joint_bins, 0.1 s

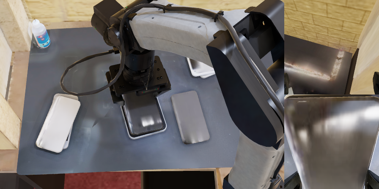R joints 20 105 66 -55 -2 25, 277 -122 31, -8 1 -100, -9 -100 0, 71. L joints 19 51 65 -49 16 10, 271 274 313, 83 -1 -56, 0 -100 2, 98. Camera -5 4 721, 37 -18 -91, -36 -93 4

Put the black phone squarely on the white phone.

128 129 128 128 128 128 169 128 128 128 128 128 128 255
